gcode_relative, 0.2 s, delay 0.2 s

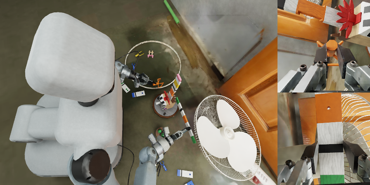R 462 -36 309, 86 50 -7, 6 2 100, 40. L 285 284 281, 92 -33 -21, -30 -25 -92, 14. Camera 159 -190 1290, 1 38 -93, 100 -3 0

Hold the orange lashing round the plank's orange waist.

T1 G91 G1 X0.0 Y0.0 Z0.0 A0.0 B0.0 C0.0 S0.0
T2 G91 G1 X5.3 Y-22.1 Z8.8 A2.9 B-3.8 C-1.7 S0.0
